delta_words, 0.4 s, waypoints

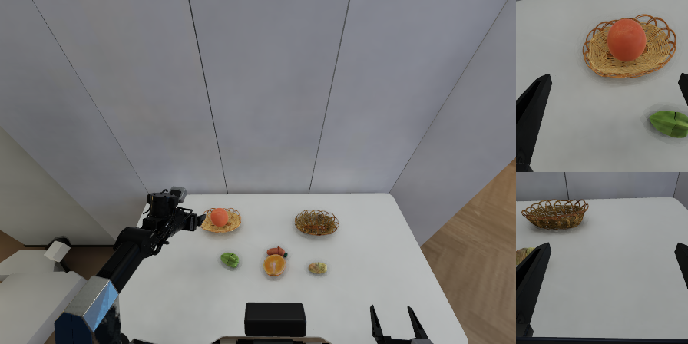R 349 713 155, 5 -3 100, 100 2 -5, 97. L -244 619 419, 14 66 74, 98 1 -19, 97. Camera 863, -2 71 70, 100 3 0

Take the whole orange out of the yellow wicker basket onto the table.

L right 58 down 114 away 107 tipnear 16 cw 4 tipleft 4 close 1
